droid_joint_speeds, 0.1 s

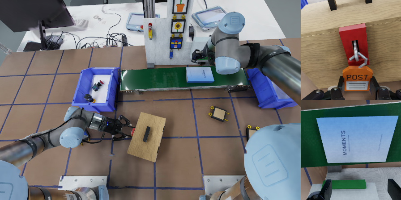R joints 86 -68 93 -134 -89 -181, 701 -290 189, 31 -1 -95, 5 100 0, 86. L joints -75 -102 -139 -62 42 145, 339 119 62, -16 -81 -56, -94 30 -17, 43. Camera 183 -26 814, 41 5 -91, -1 -100 -6

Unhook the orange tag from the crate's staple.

[0.00, 0.00, 0.00, 0.00, 0.00, 0.00, 0.01, 0.06, 0.00, -0.11, 0.19, -0.14, 0.29, 0.64]
